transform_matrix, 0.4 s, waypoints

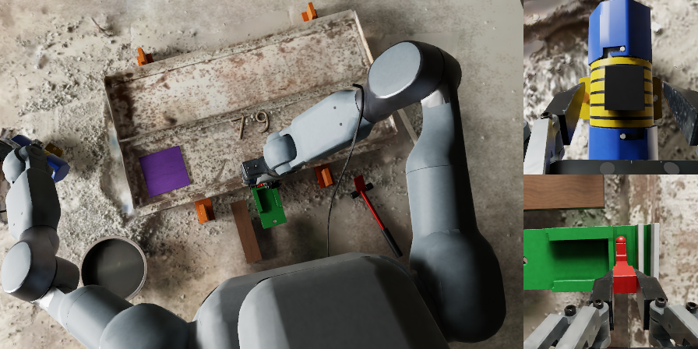R 314 -2 136, -3 16 -99, 100 9 -2, 18. L 549 690 101, 37 40 -84, 73 -68 0, 65. Camera 140 43 1331, 16 -3 -99, -21 -98 0
right matrix: -0.089 0.996 -0.031 0.314 0.983 0.093 0.156 -0.002 0.159 -0.016 -0.987 0.136; gripper: 0.018
left matrix: 0.571 0.735 0.366 0.549 0.617 -0.678 0.399 0.690 0.542 -0.002 -0.840 0.101; gripper: 0.065

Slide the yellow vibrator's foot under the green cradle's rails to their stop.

right matrix: -0.083 0.997 -0.003 0.353 0.985 0.082 0.155 -0.001 0.154 0.010 -0.988 0.136; gripper: 0.000
left matrix: 0.567 0.737 0.367 0.549 0.622 -0.676 0.395 0.690 0.539 0.004 -0.842 0.101
